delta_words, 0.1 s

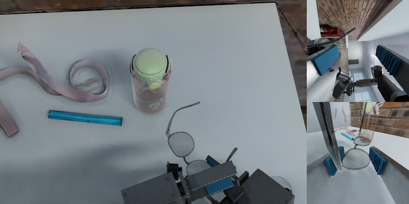R 97 794 231, -64 29 71, 74 -2 68, 50. L 120 663 186, 94 -13 33, -12 -99 -3, 74. Camera 870, 0 90 44, 100 0 0

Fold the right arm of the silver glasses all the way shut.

R right 3 down 3 away 1 tipaway 0 close 43 L left 7 down 5 away 26 tipaway 0
